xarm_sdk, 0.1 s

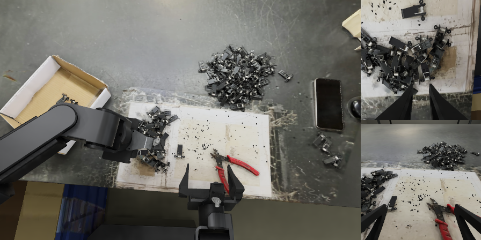R 439 -226 82, 93 0 -37, 0 -100 -1, 99. L 496 -35 69, -1 -18 -98, -99 15 -2, 23. Camera 408 -160 600, 29 1 -96, 3 -100 -1
right.set_servo_cartesian([439.3, -226.3, 82.1, -178.6, -68.2, -1.3])
right.set_gripper_position(841)
left.set_servo_cartesian([495.9, -35.5, 68.9, -178.9, -10.2, -98.9])
left.set_gripper_position(192)

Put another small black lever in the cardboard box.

right.set_gripper_position(840)
left.set_servo_cartesian([491.0, -36.3, 53.6, -179.7, -10.1, -98.7])
left.set_gripper_position(199)
